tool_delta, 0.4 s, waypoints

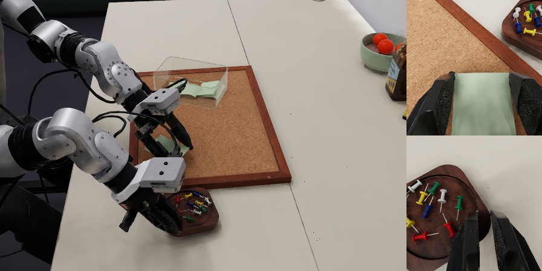R -48 536 424, 65 74 -17, -22 -2 -97, 12. L -50 528 585, 64 63 -45, -58 1 -81, 49. Camera 571, -1 64 77, 100 1 0

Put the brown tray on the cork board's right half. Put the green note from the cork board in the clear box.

R516498490502504501488 L507499498500502498488
